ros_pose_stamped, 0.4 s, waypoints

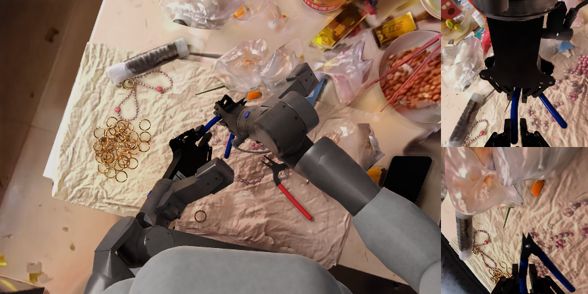R 376 -4 99, 27 38 -88, -74 -51 -44, 14. L 343 33 102, 80 -39 -46, -60 -65 -48, 13. Camera 102 3 1277, 18 0 -98, -2 -100 0
right_pose: {position: {x: 0.3763, y: -0.0037, z: 0.0987}, orientation: {x: -0.868, y: 0.435, z: -0.034, w: 0.238}}
right_gripper: {position: 0.0141}
left_pose: {position: {x: 0.3429, y: 0.0325, z: 0.1019}, orientation: {x: -0.746, y: 0.419, z: -0.517, w: 0.028}}
left_gripper: {position: 0.0129}

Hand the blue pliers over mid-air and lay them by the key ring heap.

right_pose: {position: {x: 0.3758, y: -0.0053, z: 0.0971}, orientation: {x: -0.868, y: 0.435, z: -0.034, w: 0.236}}
right_gripper: {position: 0.0290}
left_pose: {position: {x: 0.3431, y: 0.0338, z: 0.1020}, orientation: {x: -0.745, y: 0.419, z: -0.517, w: 0.028}}
left_gripper: {position: 0.0000}
